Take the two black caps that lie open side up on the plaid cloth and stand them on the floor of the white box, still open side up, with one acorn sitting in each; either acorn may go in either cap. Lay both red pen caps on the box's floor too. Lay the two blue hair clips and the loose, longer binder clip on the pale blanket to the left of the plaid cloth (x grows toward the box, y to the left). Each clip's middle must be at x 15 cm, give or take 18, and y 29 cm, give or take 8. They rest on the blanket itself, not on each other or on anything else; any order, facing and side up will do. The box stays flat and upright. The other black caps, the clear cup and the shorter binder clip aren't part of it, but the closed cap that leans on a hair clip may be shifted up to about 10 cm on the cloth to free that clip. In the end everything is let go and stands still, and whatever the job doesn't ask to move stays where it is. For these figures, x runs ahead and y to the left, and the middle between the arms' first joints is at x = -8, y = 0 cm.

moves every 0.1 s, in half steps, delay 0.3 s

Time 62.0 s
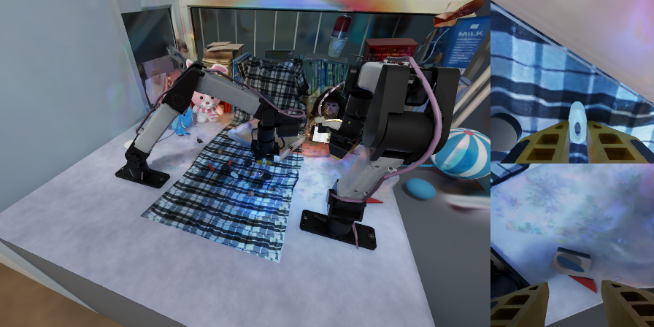C539 R573601386501600500575500566043 L514630413502598520599500488012

L499478494
L500456490
R483504502502496502500 L490426492
R464508506503492505500 L483402494
R419518513506480510500 L444392510500510498490
R379524520511468515500 L412378526501520494490
R347530525514462521500 L372398543500546492490
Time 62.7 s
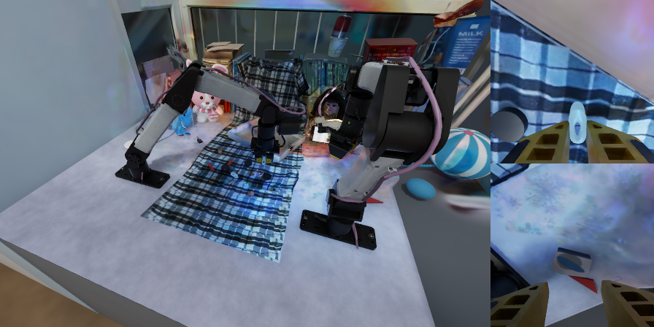C539 R573601386501600500575500566043 L514628413500598520599502488012

R335532531515464524500 L349426561500568492490
R332534537517466526500 L346460568498586491490
R329540540516464528500 L361474563498598489490
R350550538511478523500 L372478560497606485490
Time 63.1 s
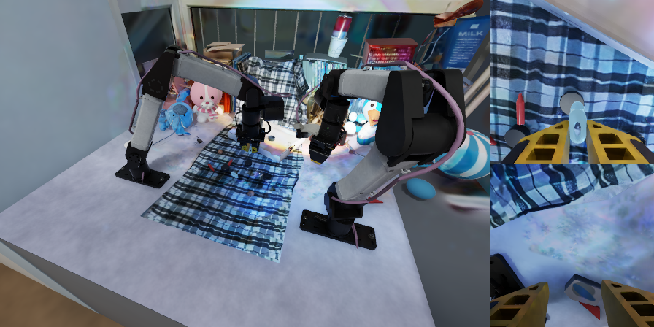C539 R554606388496600503559500581043 L497615417500598520597504477012

R369554538509492516500 L374478558498612483490
R402546534506502511500 L372478558500616484490
R428538527504506509500 L371482555499620485490
R458520521504506509500 L388504543501604488490
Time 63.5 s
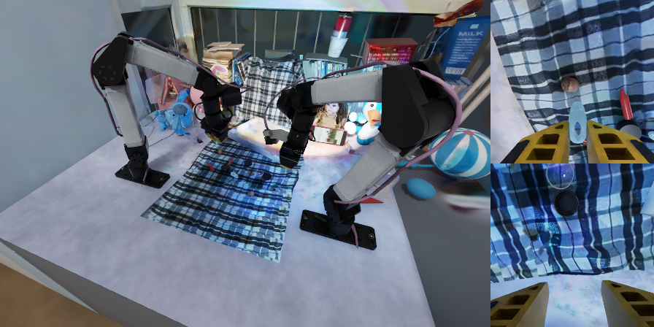C539 R530613391486599506541500591043 L467613429505599515581504442012

R475510513503504507500 L400524533501586488490
R482506506 L433532516500564490490
R487506503 L471524512505546487490
R488506499 L506506510508532483490
